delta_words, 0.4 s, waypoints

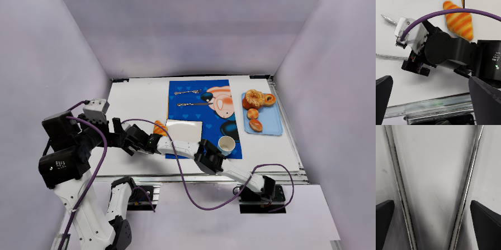R -321 824 382, -72 57 40, 48 0 88, 84. L -282 528 289, 13 58 80, 99 -1 -16, 81. Camera 863, -2 86 51, 100 2 0

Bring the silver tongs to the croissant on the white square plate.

R right 1 down 20 tipaway 0 open 1 L right 0 tipaway 0
